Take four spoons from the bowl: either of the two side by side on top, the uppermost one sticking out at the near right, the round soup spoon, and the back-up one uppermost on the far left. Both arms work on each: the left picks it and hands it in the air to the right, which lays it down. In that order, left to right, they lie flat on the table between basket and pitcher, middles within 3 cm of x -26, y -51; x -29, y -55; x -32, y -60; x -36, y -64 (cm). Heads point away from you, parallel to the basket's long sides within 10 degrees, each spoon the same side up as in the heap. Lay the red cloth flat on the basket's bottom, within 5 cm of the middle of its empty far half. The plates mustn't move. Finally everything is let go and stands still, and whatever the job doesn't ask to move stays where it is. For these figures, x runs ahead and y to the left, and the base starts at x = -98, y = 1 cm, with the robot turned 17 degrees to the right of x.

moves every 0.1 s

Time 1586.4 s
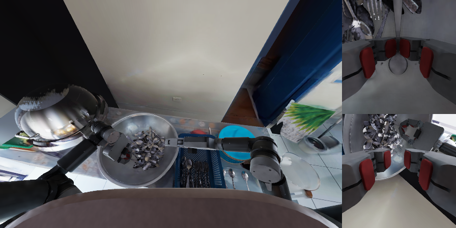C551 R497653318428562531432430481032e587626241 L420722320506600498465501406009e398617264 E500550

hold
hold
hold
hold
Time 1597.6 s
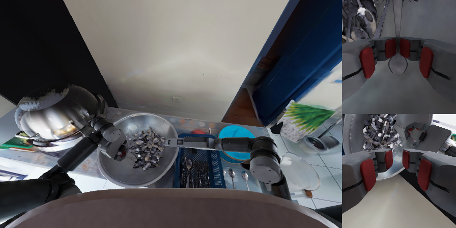C551 R497653318428562531432430481027e587626241 L414713322496600501465499406009e399617265 E500550

hold
hold
hold
hold
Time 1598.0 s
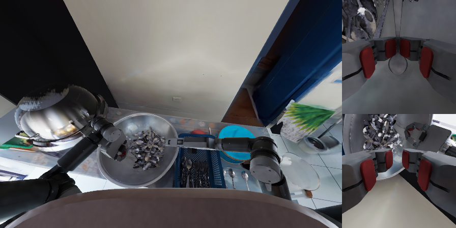C551 R497653318428562531432430481030e587626241 L414713322496600501465499406009e399617265 E500550

R500501500500500500506
hold
hold
R500500500500500500507
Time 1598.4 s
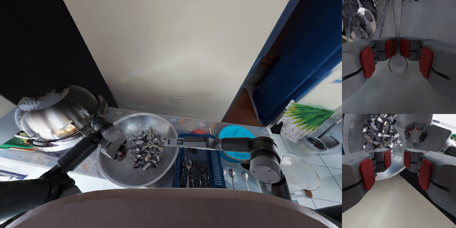C551 R497653318428562531432430481034e587626241 L414713322496600501465499406009e399616266 E500550

hold
hold
R500500500500500500507 L505489502
L510478503
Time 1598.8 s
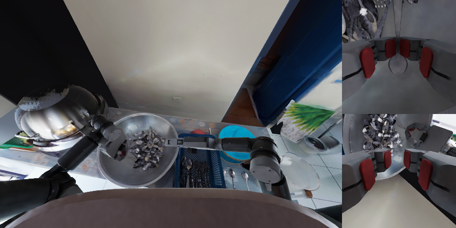C551 R497653318428562531432430481030e587626241 L415709323495600501466499406009e400616266 E500550

L512475503
R500500500500500500506 L513474504
L515477505501502499500
L517480505502504498500
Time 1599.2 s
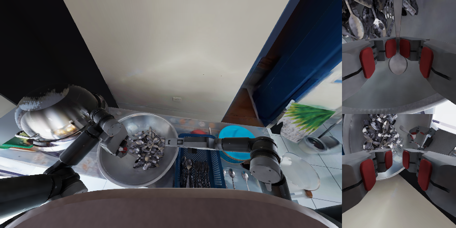C551 R497653318428562531432430481031e587626241 L421699324496600502464500407009e403614269 E500550

L516485504503505497500
L514491503503505497500
L512494502502505498500
L511494502501505498500
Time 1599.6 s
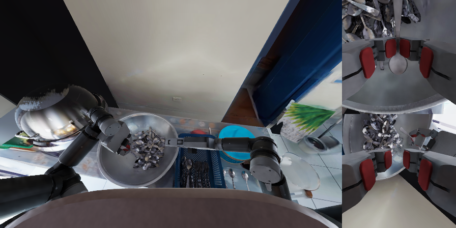C551 R497653318428562531432430481033e587626241 L427695326501600505458505410009e404614269 E500550

L508495502501503498500
L509496502502504498500
L512495503502505497500
R500500500500500500507 L512495502502505497500
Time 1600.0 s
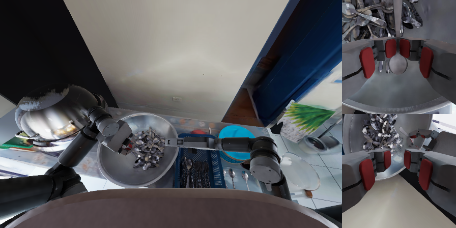C551 R497653318428562531432430481035e587626241 L431692327505600508452509413009e404614269 E500550

L512495502502505497500
L510496502502505498500
L510496502502505498500
L511495502502505497500
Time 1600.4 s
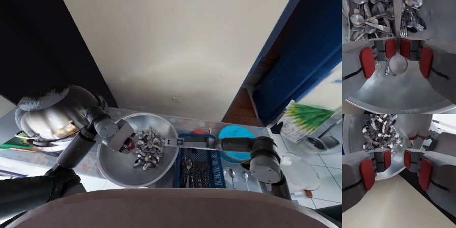C551 R497653318428562531432430481032e587626241 L436690328509599510446514417009e404615269 E500550

L512495502502505497500
L512495503502505497500
R501501500500500500505 L510496502502504498500
R501501500 L510496502502504498500
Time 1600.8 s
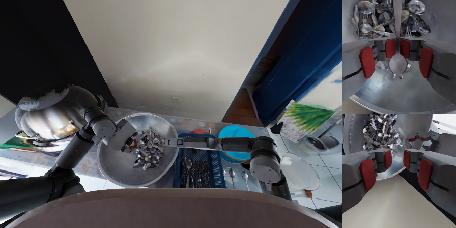C551 R497653318428562531432430481030e587626241 L441688329514598512442518421009e404615268 E500550

L512495502502505497500
R500500500500500500505 L512495503502505497500
L512495503502506498500
L509496502502505498500
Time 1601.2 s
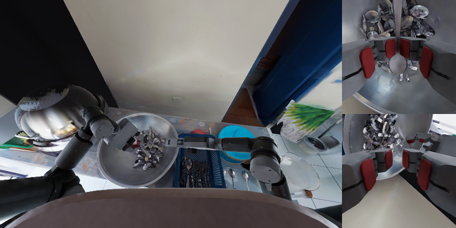C551 R497653318428562531432430481030e587626241 L446686330519597514436523426009e404615268 E500550

L510496502502504498500
L511495502502505497500
L513494502502505497500
L512495503502505497500
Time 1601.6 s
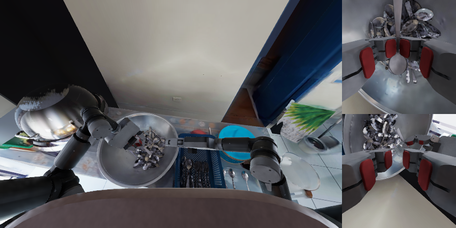C551 R497653318428562531432430481032e587626241 L451684331524596515432528432009e403615268 E500550

R500500500500500500505 L509497503502504498500
L510497502502504498500
L512496502502505497500
R500500500500500500507 L512496503502506496500
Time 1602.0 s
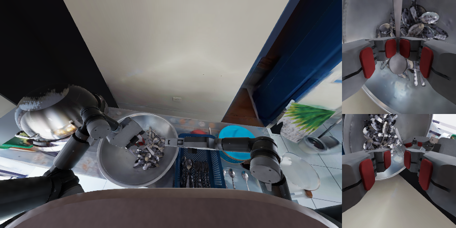C551 R497653318428562531432430481034e587626241 L456682332529594516429533438009e403615268 E500550

L512496503502506496500
L506498502501503498500
R500500500500500500507 L508499502501503498500
L512499504502505496500
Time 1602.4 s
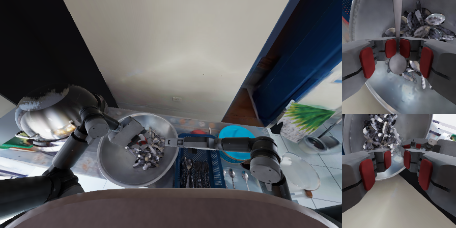C551 R497653318428562531432430481030e587626241 L460681333535592517427538444009e402615269 E500550

L513499504502505495500
R500501500500500500505 L509499503501504496500
L510499503501504496500
L512499504502505496500
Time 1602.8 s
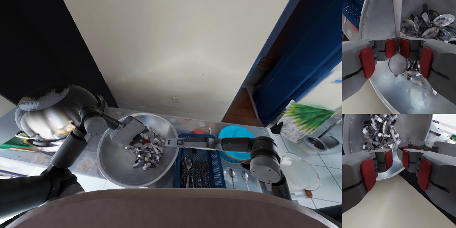C551 R497653318428562531432430481030e587626241 L465680335542589516426544450009e401614269 E500550

L513500504502506495500
L509500503501504496500
L508500503501503497500
L512499504502505496500
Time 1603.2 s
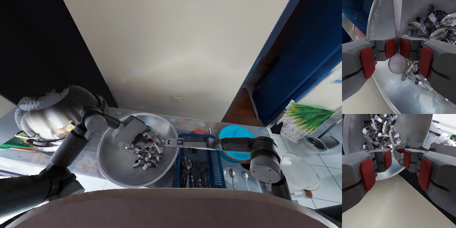C551 R497653318428562531432430481033e587626241 L470680336549586515425550456009e399614269 E500550

L513499504502506495500e493497504
L509500503501504496500
L508501503501504497500
R500500500500500500507 L512499504502505496500
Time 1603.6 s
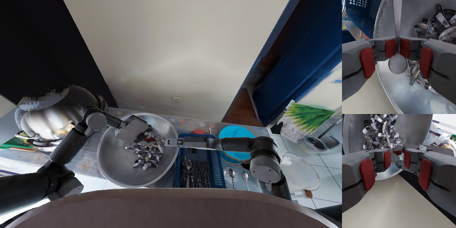C551 R497653318428562531432430481034e587626241 L475680338555582513426556463009e398613271 E500550

L511499504502505495500
L510500504501504496500
R500500500500500500507 L508500503501503497500
L508499503501503497500
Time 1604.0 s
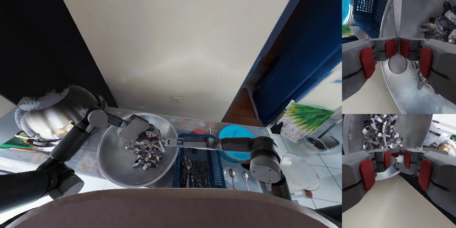C551 R497653318428562531432430481031e587626241 L479680339561579511427561469009e397612272 E500550

L507500502501503497500
R500500500500500500505 L507499503501503497500
L506500502501503497500
L506499502501503498500
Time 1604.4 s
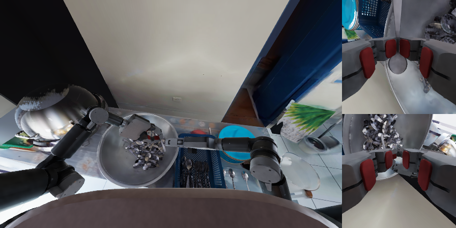C551 R497653318428562531432430481030e587626241 L482679340564576510428564473009e397610273 E500550

L504500501
L504500502501501498500
L505500501501502498500
L504500501
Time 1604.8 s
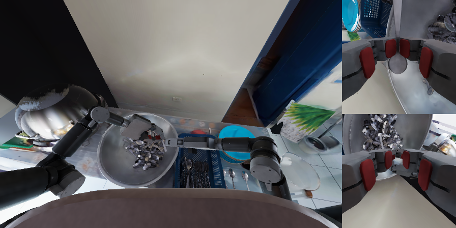C551 R497653318428562531432430481032e587626241 L484679341566575509429566475009e398609274 E500550

R500500500500500500505 L503500502500501499500
R500500500 L504500501500502498500
L503500501
R501500500500500500507 L502500501501501499500
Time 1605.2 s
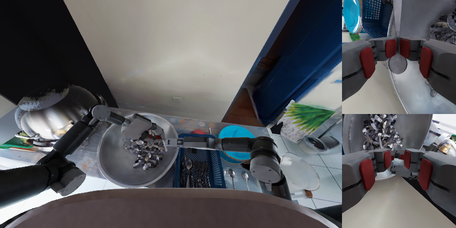C551 R497653318428562531432430481033e587626241 L485679341568573508430567477009e398608276 E500550

L502500501
L502500501500501499500
R500500500500500500507 L502500501
L502500501500501499500
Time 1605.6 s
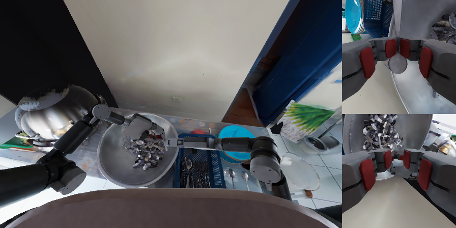C551 R497653318428562531432430481029e587626241 L486679341569572507430568478009e398607276 E500550

L503500500
R500501500500500500507 L502500501501501499500
L503500501
L502500501500501499500
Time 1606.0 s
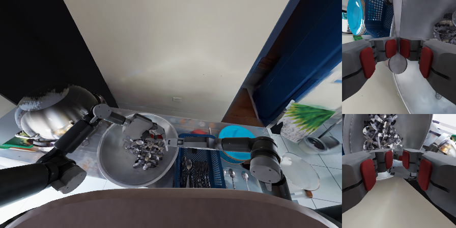C551 R497653318428562531432430481031e587626241 L487679342570571507431569480009e399607277 E500550

R500500500500500500505 L502500500
L502500501
hold
R500500500500500500505
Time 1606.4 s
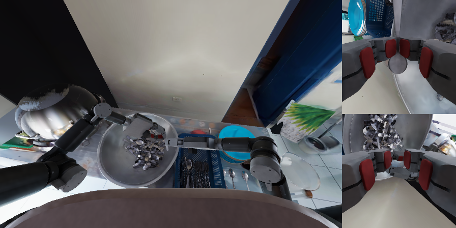C551 R497653318428562531432430481034e587626241 L488679342570571506431570480009e399606278 E500550

hold
hold
hold
R500500500500500500505
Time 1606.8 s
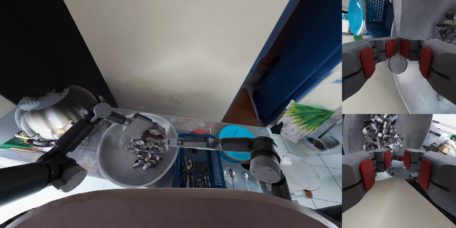C551 R497653318428562531432430481033e587626241 L488679342570571506431570480009e399606278 E500550

hold
hold
R500500500500500500507
hold
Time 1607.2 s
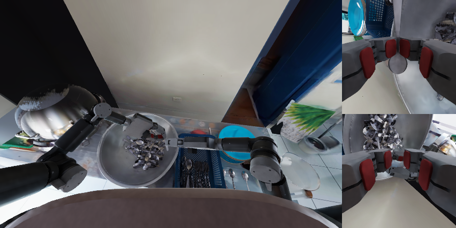C551 R497653318428562531432430481033e587626241 L488679342570571506431570480009e399606278 E500550

hold
R500500500500500500505
hold
hold
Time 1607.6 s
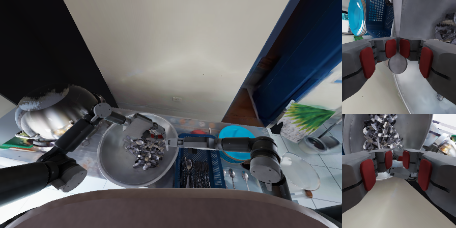C551 R497653318428562531432430481031e587626241 L488679342570571506431570480009e399606278 E500550

hold
hold
hold
hold
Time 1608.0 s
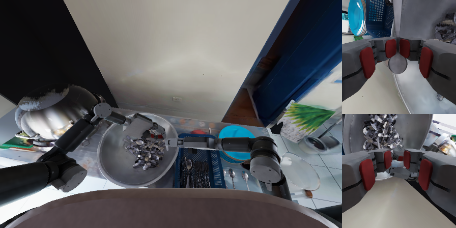C551 R497653318428562531432430481033e587626241 L488679342570571506431570480009e399606278 E500550

hold
hold
hold
R500501500500500500506
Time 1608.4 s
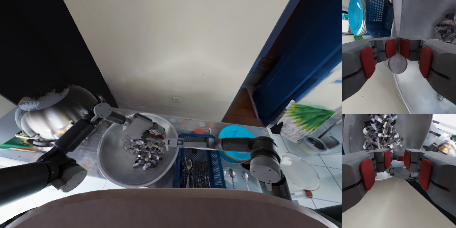C551 R497653318428562531432430481033e587626241 L488679342570571506431570480009e399606278 E500550

hold
hold
R500500500500500500507
hold
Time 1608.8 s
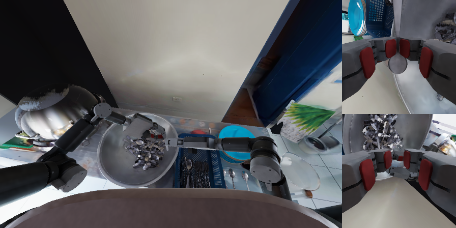C551 R497653318428562531432430481029e587626241 L488679342570571506431570480009e399606278 E500550

hold
R500500500500500500507
R502506500
R503512500
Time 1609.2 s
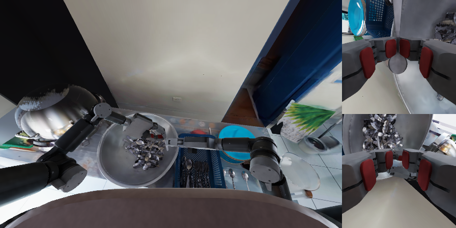C551 R497654319427561531432429480030e588626241 L488679342570571506431570480009e399606278 E500550

R504514500500500500508
R503511500
R503511500
R503510500499500500506
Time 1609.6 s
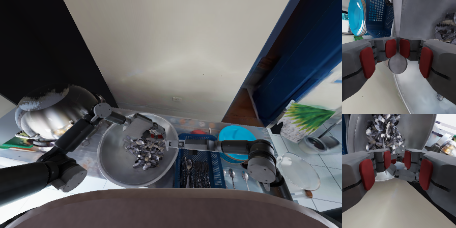C551 R498658319427561531432429480036e590627238 L488679342570571506431570480009e399606278 E500550

R503509500
R502508501
R502507500
R502506499
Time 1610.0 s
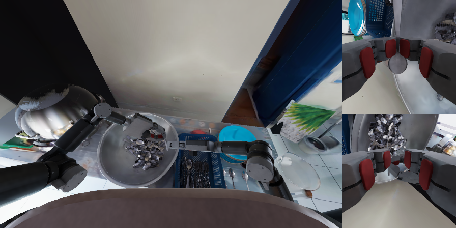C551 R500662319427562531432429481034e591627237 L488679342570571506431570480009e399606278 E500550

R501505500
R501505500
R501505500500501500506
R501505500
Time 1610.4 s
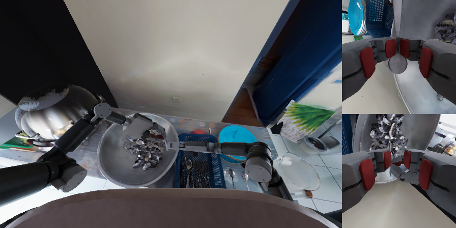C551 R500664319428562531432429481031e592627236 L488679342570571506431570480009e399606278 E500550

R501504500
R501503500500500500508
R501503500
R501503500
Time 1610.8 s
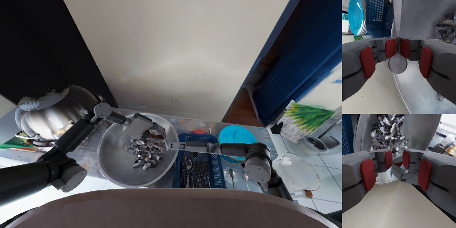C551 R500665319428561531432429481032e592628235 L488679342570571506431570480009e399606278 E500550

R501503500500500500505
R501503500
R501503500
R501503500
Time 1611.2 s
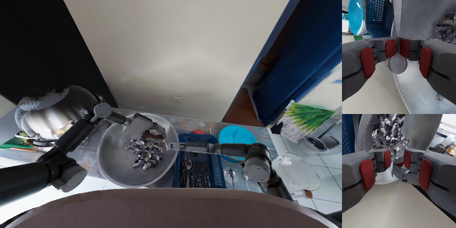C551 R501666319428561531432429481035e593628235 L488679342570571506431570480009e399606278 E500550

R500503500
R500502500
R501502500
R501503500500500500506
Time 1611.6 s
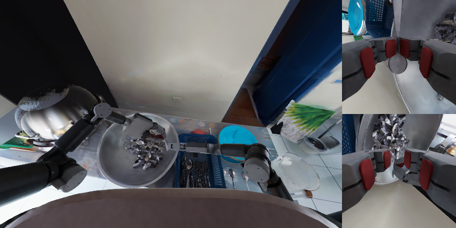C551 R501667319428561531432429481035e593628234 L488679342570571506431570480009e399606278 E500550

R501503499
R501503499
R500502500500500500507
hold
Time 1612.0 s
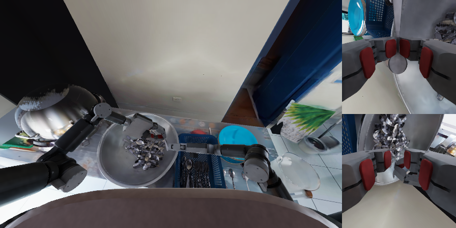C551 R501668319428561531432429481031e593628234 L488679342570571506431570480009e399606278 E500550

hold
R500500500500500500506
hold
hold
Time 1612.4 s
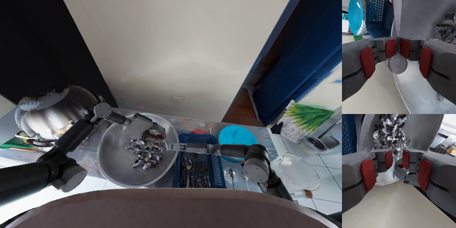C551 R501668319428561531432429481027e593628234 L488679342570571506431570480009e399606278 E500550

R500500500500500500506
hold
hold
hold
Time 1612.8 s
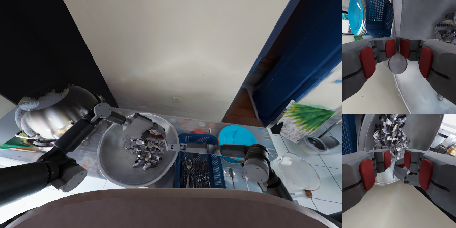C551 R501668319428561531432429481035e593628234 L488679342570571506431570480009e399606278 E500550

hold
hold
hold
R500500500500500500506
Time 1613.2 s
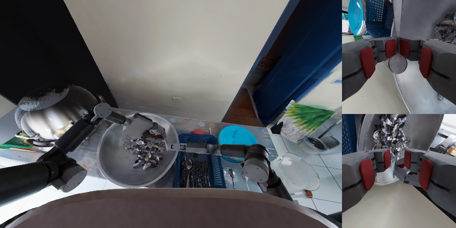C551 R501668319428561531432429481034e593628234 L488679342570571506431570480009e399606278 E500550

hold
hold
R500500500500500500507
hold
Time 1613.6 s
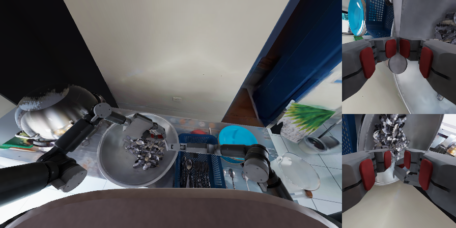C551 R501668319428561531432429481031e593628234 L488679342570571506431570480009e399606278 E500550

hold
R500500500500500500507
hold
hold
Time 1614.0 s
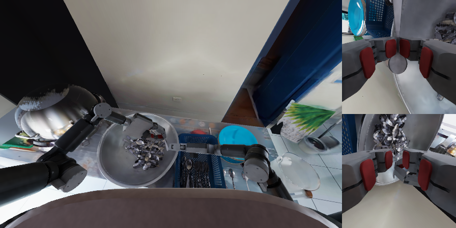C551 R501668319428561531432429481028e593628234 L488679342570571506431570480009e399606278 E500550

R500500500500500500506
hold
hold
hold
